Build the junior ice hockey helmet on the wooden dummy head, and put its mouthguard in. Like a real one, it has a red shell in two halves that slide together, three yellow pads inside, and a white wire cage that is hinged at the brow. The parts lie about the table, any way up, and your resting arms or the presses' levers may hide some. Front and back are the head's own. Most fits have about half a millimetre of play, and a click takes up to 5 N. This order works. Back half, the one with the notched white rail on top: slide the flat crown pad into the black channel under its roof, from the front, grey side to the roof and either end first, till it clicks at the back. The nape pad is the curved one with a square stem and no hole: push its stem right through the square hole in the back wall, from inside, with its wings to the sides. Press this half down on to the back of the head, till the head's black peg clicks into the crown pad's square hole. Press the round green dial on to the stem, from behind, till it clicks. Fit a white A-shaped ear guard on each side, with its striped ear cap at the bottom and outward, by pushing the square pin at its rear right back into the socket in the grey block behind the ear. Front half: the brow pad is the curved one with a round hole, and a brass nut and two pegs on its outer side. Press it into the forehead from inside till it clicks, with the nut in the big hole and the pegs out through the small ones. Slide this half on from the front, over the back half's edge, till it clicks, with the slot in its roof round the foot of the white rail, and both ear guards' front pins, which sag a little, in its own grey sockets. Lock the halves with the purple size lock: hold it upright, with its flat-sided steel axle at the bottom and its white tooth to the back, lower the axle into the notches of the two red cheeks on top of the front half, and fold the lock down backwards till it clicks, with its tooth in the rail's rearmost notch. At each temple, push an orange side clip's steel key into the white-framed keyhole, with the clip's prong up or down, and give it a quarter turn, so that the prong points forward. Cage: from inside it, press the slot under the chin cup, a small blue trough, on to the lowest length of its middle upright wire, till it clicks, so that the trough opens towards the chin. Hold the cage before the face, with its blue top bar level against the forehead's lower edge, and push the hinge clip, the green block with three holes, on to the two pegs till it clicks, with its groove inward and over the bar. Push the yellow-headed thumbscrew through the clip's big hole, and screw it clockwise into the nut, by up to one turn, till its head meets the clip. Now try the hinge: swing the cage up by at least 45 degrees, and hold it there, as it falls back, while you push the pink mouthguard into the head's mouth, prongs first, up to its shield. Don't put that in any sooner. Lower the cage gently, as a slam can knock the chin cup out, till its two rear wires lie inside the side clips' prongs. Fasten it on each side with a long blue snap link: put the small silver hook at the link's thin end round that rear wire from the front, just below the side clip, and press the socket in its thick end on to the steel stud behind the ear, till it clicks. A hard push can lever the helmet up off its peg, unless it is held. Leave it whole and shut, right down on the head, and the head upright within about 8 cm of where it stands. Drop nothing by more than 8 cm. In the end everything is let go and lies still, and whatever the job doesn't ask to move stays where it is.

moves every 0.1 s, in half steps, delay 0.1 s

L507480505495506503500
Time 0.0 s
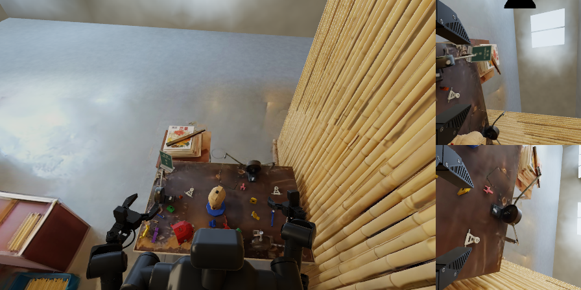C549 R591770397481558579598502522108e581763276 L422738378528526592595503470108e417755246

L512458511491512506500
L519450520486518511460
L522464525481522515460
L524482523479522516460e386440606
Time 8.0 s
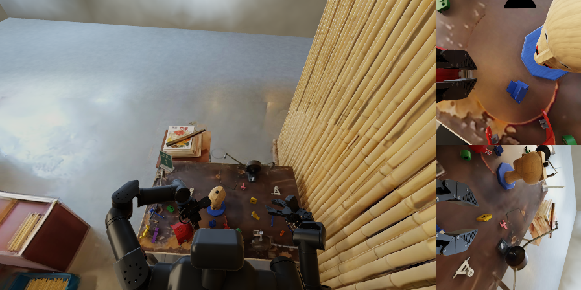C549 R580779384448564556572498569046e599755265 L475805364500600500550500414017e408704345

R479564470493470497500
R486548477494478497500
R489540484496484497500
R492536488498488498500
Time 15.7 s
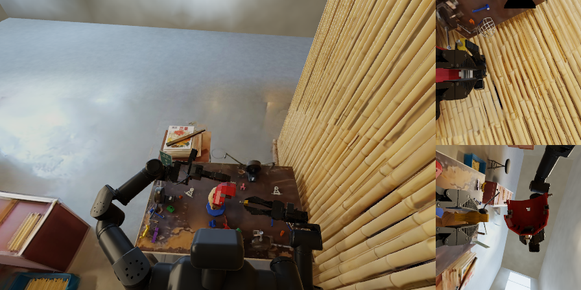C549 R539736367405513527524479595026e592759266 L519704381598512485506406465017e397706338

R470434484513490515490 L495492507
R474438487511490514490
R483460493509494508490 L500496502
R485470493507494507490e509496508 L500496502
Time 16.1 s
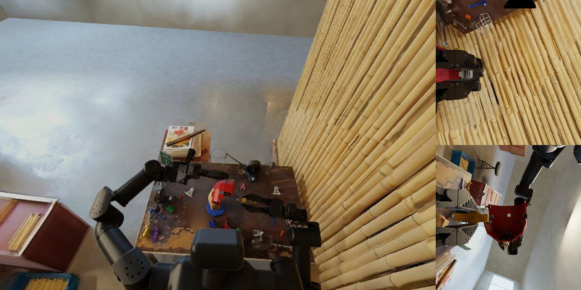C549 R534724364403502522521473594026e591759269 L518703383599508487503406467017e396707337

R485468491507494507490e511496506 L500496502
R487472493505494505490
R487474493505496505490
R489480494505496505490
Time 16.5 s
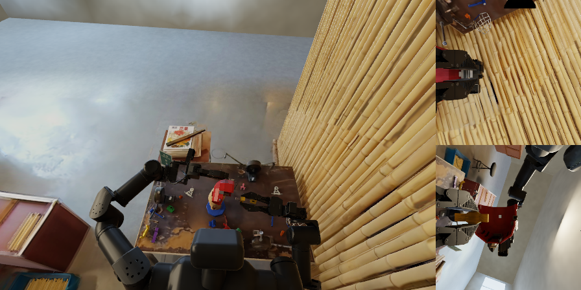C549 R532718363402497519519470593026e591759271 L518703383599508487503406467017e396707337

R491484494503496505490
R493484497
R493486497504498503490e509496504
R493484497504496503490e512496502
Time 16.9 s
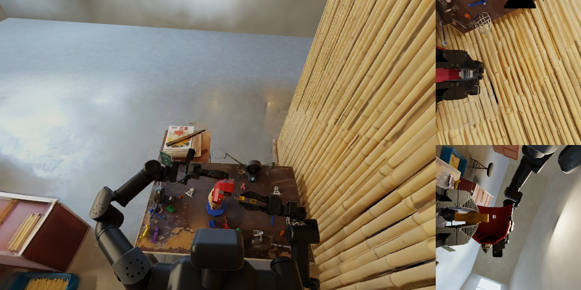C549 R530715362402494517518468593026e591759272 L518703383599507487503406467017e396707337

R493490497502496502490
R496494499
hold
hold
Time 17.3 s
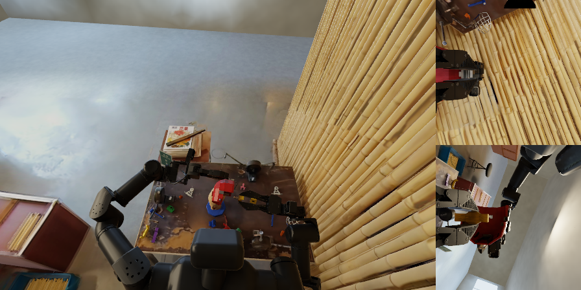C549 R529713361402493516517467593026e592759273 L518703383599507487503406467017e396707337

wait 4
R473496501
R448494504
R436492502
R442492503
R459494500500498500490
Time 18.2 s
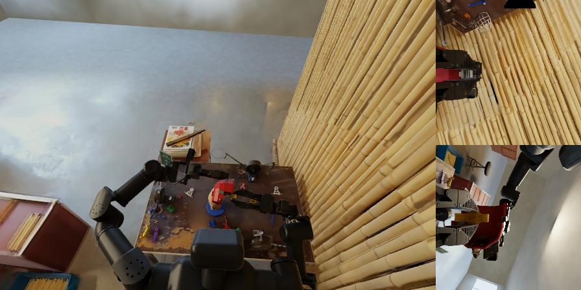C549 R520712363402492516518467593026e590760275 L518703383599507487503406467017e396707337

R467496500
R469496502e508496512
R471496501e510496510
R476498497
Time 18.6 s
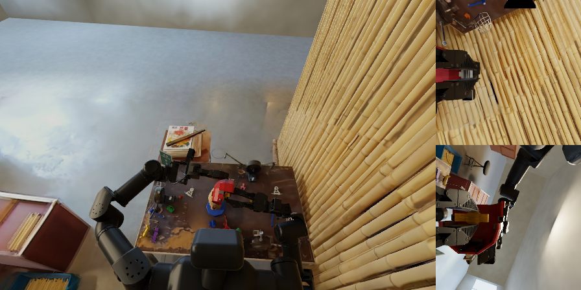C549 R513711363402492516518468593026e589760277 L518703383599507487503406467017e396707337

R482498499500498500490
R486500499
R487500502
R487500504
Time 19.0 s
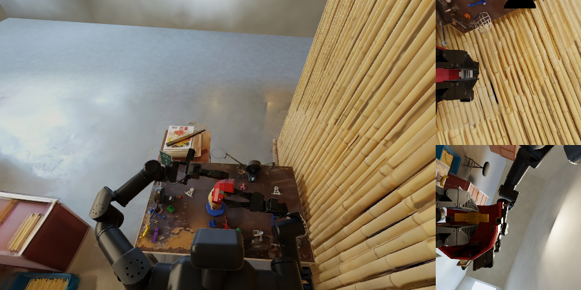C549 R510710363401491515517467593026e589760278 L518703383599507487503406467017e396707337

R485500503
R490500500
R494500499e512496502
Re514494503
